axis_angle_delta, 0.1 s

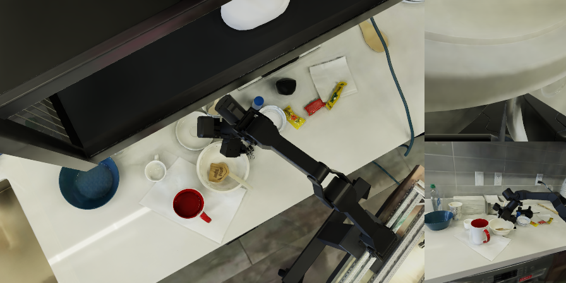R 600 41 21, 48 27 -84, 63 56 54, 8. Camera 466 217 1358, 8 -11 -99, -78 -62 0

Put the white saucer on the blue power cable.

position: -0.1 0.3 0.4; rotation: 0.28 -0.33 0.90 1.7; gripper: 0.0
